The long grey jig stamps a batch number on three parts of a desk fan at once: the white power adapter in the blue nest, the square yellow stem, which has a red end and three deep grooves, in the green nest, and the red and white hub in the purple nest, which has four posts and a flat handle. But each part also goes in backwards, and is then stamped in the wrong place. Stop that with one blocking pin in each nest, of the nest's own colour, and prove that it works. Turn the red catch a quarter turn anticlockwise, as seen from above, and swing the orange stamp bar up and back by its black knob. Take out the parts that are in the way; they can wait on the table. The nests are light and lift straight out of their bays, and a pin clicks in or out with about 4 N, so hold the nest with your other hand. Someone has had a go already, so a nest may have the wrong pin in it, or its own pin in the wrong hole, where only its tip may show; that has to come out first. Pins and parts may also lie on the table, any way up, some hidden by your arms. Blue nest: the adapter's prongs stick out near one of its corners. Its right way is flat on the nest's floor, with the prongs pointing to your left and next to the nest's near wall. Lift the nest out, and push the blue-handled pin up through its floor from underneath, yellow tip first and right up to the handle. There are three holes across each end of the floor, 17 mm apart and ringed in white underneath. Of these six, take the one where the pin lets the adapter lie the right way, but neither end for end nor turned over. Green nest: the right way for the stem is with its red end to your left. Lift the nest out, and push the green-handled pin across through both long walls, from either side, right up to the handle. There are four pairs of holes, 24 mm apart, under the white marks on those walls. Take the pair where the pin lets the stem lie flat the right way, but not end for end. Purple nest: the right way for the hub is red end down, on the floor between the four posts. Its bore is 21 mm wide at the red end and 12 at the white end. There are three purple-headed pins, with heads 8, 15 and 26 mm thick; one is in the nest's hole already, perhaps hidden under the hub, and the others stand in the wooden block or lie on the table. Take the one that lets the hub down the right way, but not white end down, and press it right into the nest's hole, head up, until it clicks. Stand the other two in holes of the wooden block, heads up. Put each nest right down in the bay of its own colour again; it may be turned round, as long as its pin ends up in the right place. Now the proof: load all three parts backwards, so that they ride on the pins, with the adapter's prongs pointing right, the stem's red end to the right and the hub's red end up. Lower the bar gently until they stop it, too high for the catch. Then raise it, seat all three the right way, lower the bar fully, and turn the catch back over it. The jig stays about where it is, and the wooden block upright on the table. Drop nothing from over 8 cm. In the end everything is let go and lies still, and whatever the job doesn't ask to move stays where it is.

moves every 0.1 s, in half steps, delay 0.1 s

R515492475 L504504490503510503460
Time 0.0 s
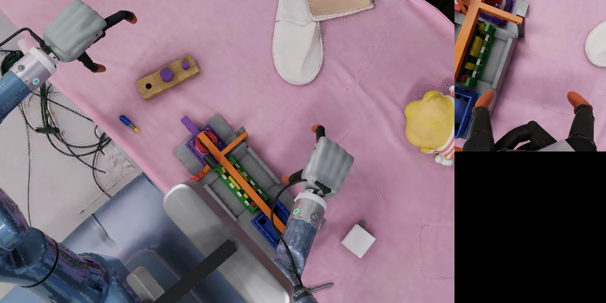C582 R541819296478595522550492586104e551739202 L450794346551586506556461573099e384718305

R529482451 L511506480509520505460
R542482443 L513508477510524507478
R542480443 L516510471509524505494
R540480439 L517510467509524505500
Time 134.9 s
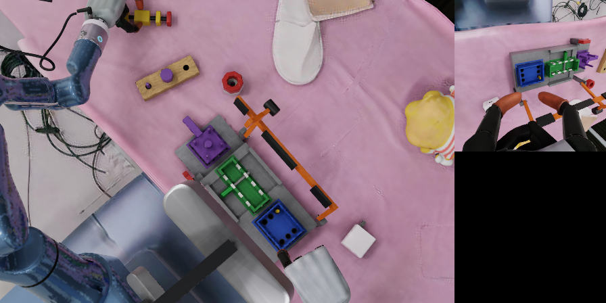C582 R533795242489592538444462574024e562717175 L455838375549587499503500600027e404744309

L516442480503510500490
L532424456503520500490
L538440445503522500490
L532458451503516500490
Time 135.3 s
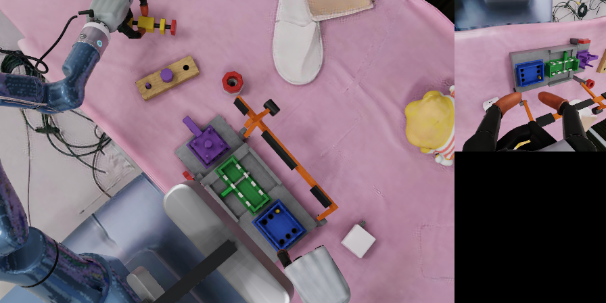C582 R533795242489592538444462574024e562717175 L460827367549587494514499599027e401737311

L532468448501514501490
L522476474503508500490
L523478472501508499490
L532476456503512500490
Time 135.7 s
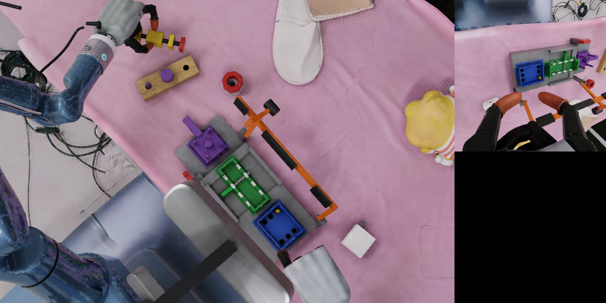C582 R533795242489592538444462574025e562717175 L464823358547588490522500598027e399733311

L541474445503516500490
L526480469501510499490
L526482469501508499490
L532480456503512500490
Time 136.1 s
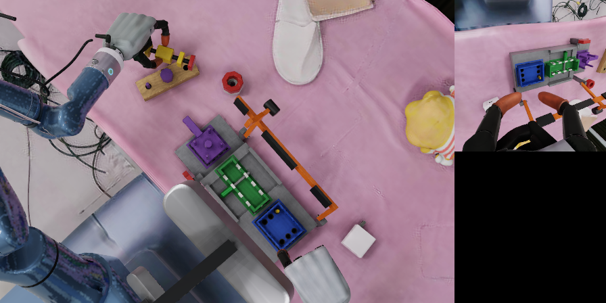C582 R533795242489592538444462574025e562717175 L470821349546588486529499596027e400732312

L543478442501514499490
L527484468501508499490
L529486466501508499490
L534484452503512500490
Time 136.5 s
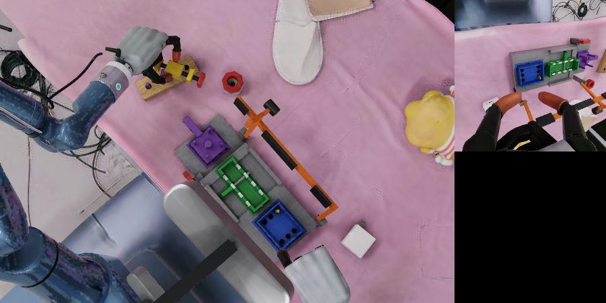C582 R533795242489592538444462574025e562717175 L475818340544588484536499593027e402733312

L546482436500514497490
L527486465501508499490
L527488465501508499490
L534486452501512499490
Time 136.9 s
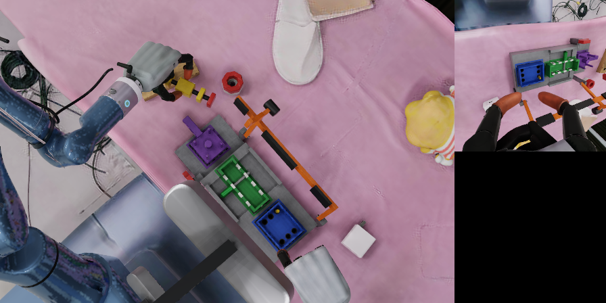C582 R533795242489592538444462574025e562717175 L481816330543588481543499590027e405735313

L546486436499516499490
L529488466501508499490
L527490465501508499490
L532490451503512500490
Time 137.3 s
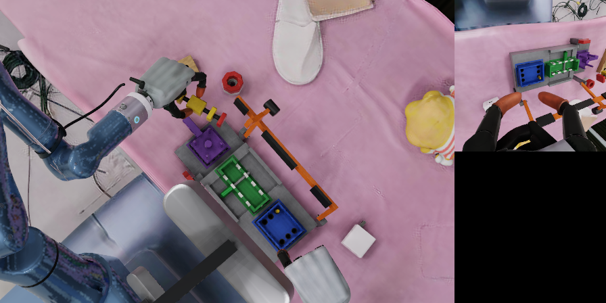C582 R533795242489592538444462574025e562717175 L487815321541589477550499587027e409738313

L545488435500514497490
L528490464500508497490
L527492465501508499490
L534494452501512501490
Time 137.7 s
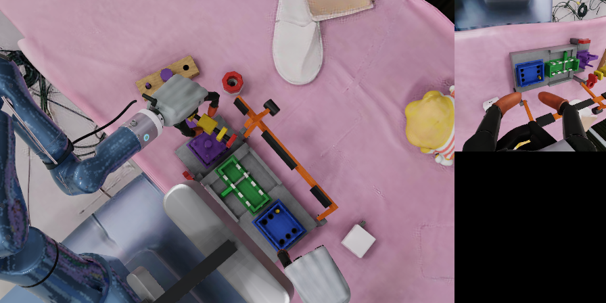C582 R533795242489592538444462574025e562717175 L493814311539589475556499583027e414741312

L543492433499516499490
L526492464500508497490
L526496464500508497490
L534500452501512499490
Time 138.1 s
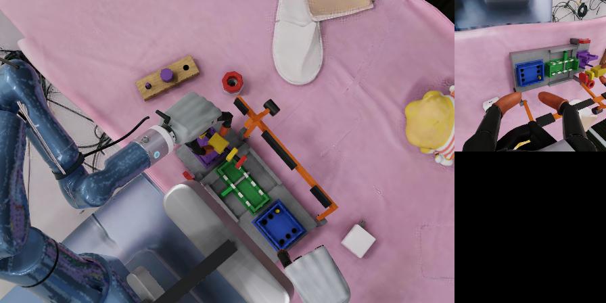C582 R533795242489592538444462574025e562717175 L499814301537588471563500578027e420745311

L539500443501516499490
L527498465501510499490
L522504477501508499490
L519512480501508499490
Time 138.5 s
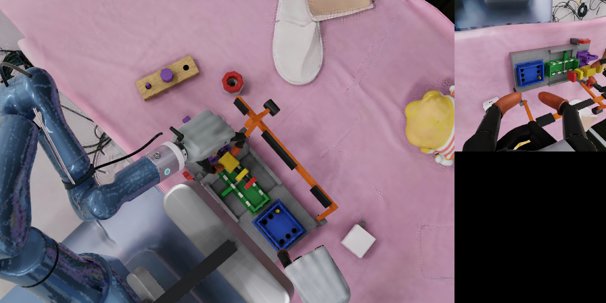C582 R533795242489592538444462574025e562717175 L504816292534588468569500572027e425748309

L518512478500510500490
L515508481500508500490
L514506485
L512504487501504499490
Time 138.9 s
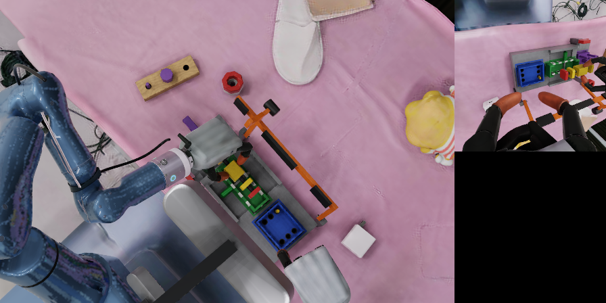C582 R533795242489592538444462574025e562717175 L507819288532589466573500569027e427750308

L511502491501506499490
L511502491
L511504491501504499490
L510502493
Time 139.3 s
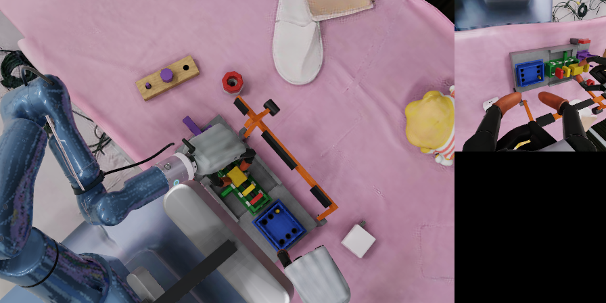C582 R533795242489592538444462574025e562717175 L508820285531589465575500567027e429751308

L506498497
L506496500
L504496501
L504494501
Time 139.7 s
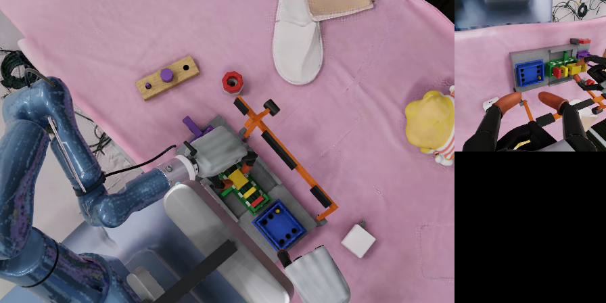C582 R533795242489592538444462574025e562717175 L508821285531589465575500566027e429752307

L504494501
L506494503
L504496501
L501496501
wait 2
